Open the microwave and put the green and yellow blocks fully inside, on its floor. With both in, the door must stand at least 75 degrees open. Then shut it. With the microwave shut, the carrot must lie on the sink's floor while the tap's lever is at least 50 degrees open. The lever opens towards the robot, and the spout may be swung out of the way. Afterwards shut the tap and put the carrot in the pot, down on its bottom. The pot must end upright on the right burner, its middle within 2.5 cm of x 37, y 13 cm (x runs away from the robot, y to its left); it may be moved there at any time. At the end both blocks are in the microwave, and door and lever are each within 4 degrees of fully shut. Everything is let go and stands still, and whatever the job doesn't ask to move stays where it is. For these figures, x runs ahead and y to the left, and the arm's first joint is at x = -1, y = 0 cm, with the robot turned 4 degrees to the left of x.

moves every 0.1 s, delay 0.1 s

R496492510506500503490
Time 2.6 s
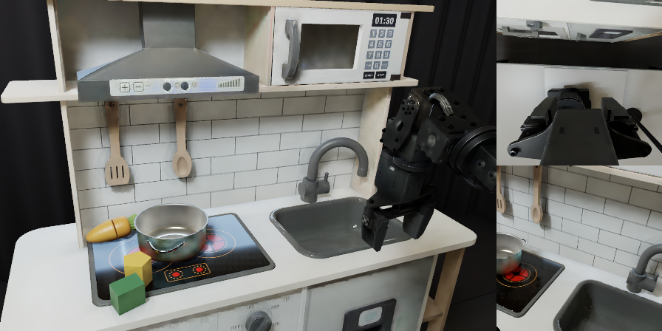C522 R548566356499599512410505457051

R492485522512500505490
R487473535520500509493
R483467544525501511500
R482463549528501512500
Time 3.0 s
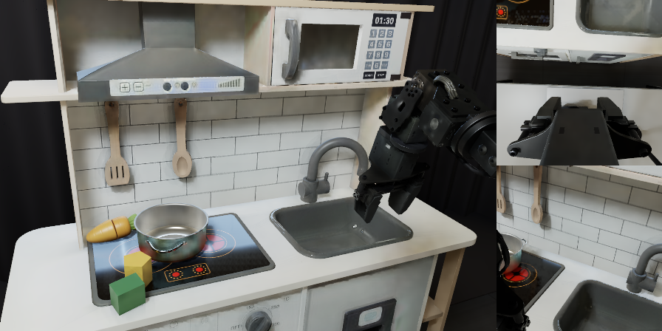C522 R545559365490594531409504458041

R481462550529501513500
R480461550529501514500
R480462549528500514500
R479462549528500514500
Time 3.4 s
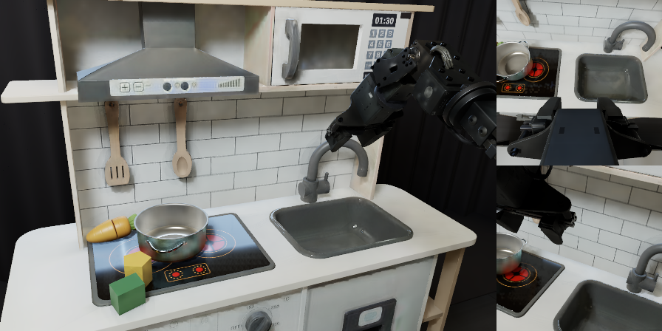C522 R535540387471565570409503459041

R478462548528500513500
R479465546526500513500
R480467543524500512500
R483477533517499509500
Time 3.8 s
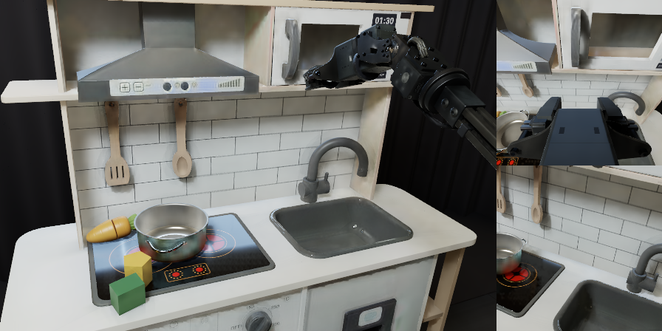C522 R529524405465527590407503463041

R486486523511499506500
R491494512506499503500
R494499505
R495500501
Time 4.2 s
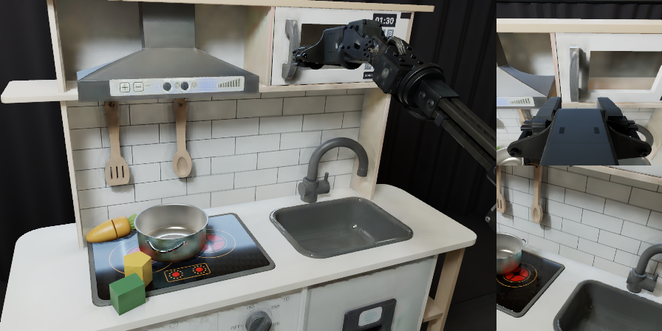C522 R527521411463517591407501463041

R496500501
R496500501
R496499501
R496500501
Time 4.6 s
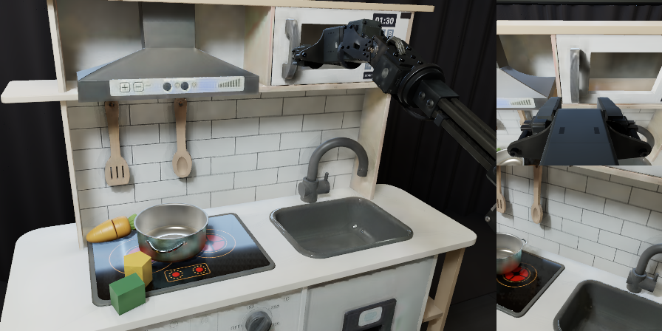C522 R526520411463516591407500462041

R498501501
hold
hold
hold
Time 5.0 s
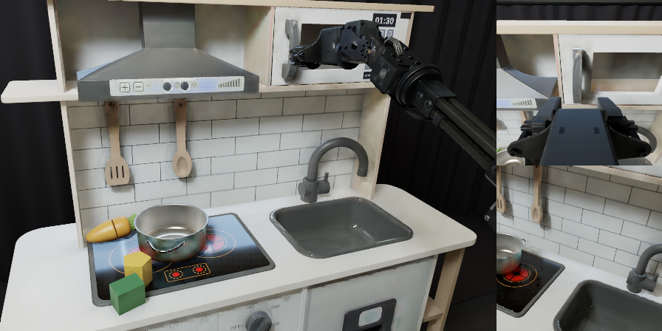C522 R526520411462516591408500462041

R497499507
R494498515
R491499520
R490500521500500500500
R491500519
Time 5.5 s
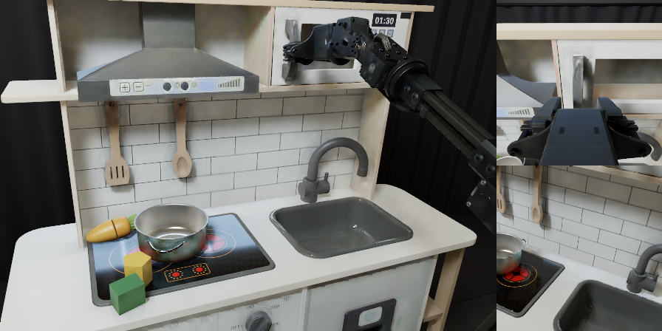C522 R523520417462515591408500461041

R492500517
R495501510500500500467
R499501504500500500467
R500500501500500500480
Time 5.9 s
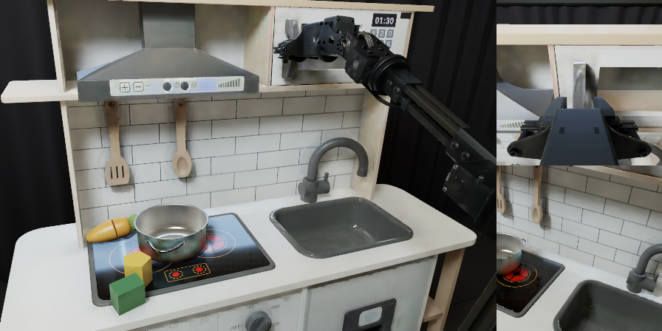C522 R521520421462515591408500461021

R501499500500500500495
R501500500500500500495
R501500500500500499495
R509500490500501500490
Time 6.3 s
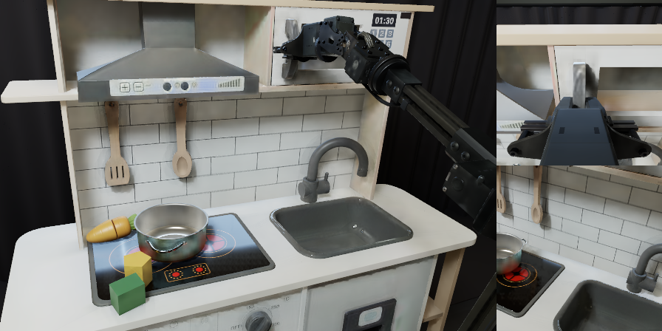C522 R521520421462515591408500461013

R518500479500502501490
R526501469
R531502462500502500490
R536500462500504500490
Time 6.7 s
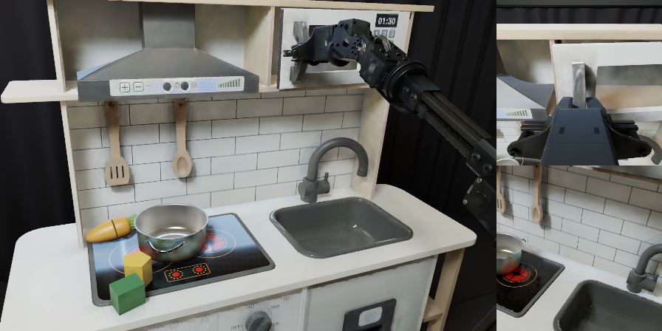C522 R526520413461513591408501461015

R539500464500504500490
R534500471500504501490
R529500478500504501490
R518499487500503501514
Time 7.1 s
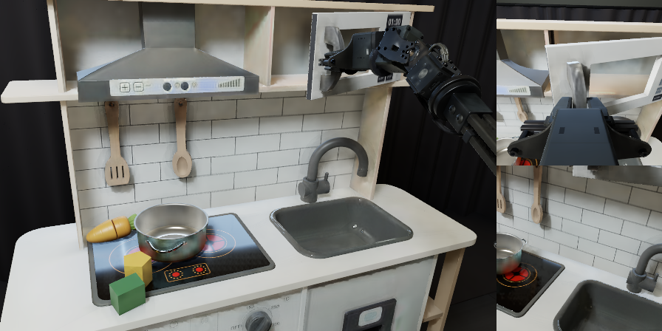C522 R536521403462514592408502462017

R512498493500503501509
R507498497500503502506
R502501498
R502501499
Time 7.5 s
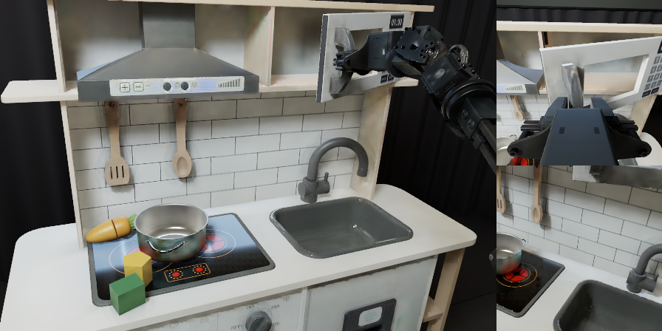C522 R540520401465513593407501464026

R501501499
R502502489498502499500
R503503479498505499500
R496503478499507499525
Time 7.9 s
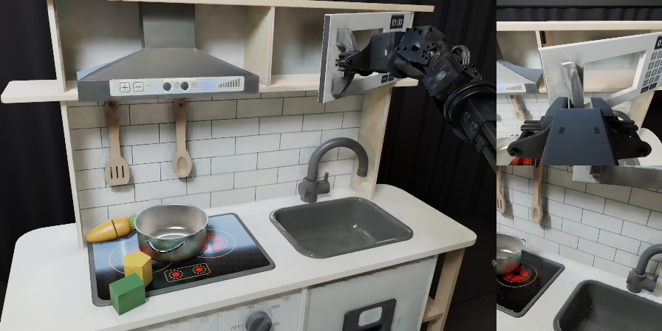C522 R542521398470515594405500470026

R488502481500508499525
R477504482500508499515
R471505481500509499500
R466507481499510499500
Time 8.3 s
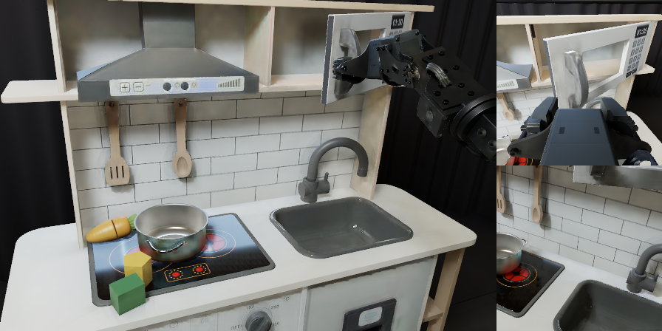C522 R540523393486518597401500486050

R463506481500512499500
R460505487501512500500
R457505494501511500500
R453508513499509498500
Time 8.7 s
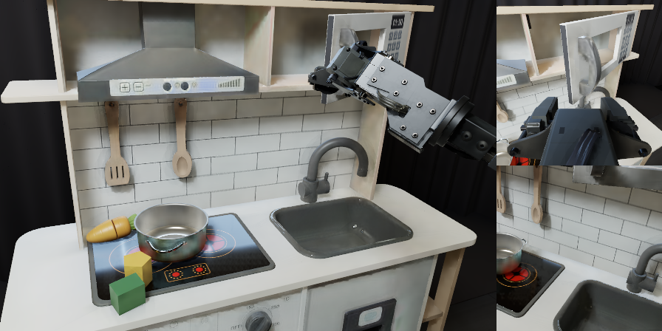C522 R533526388506520598400499506050

R458508530498510498500
R467509534498511497500
R474510532499511497500
R493507530499511498500
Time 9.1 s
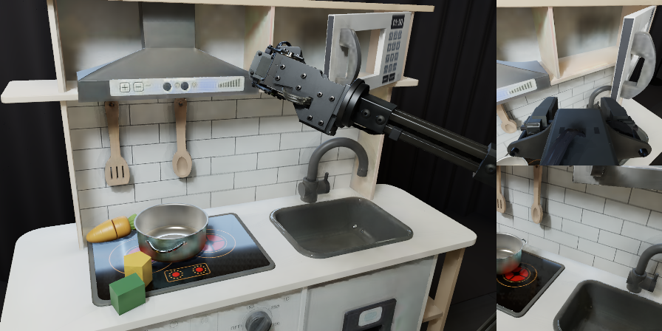C522 R518528396518521596402500518050

R507505529499510499500
R519502524500510500500
R524501520500510500500
R529501503500509500500
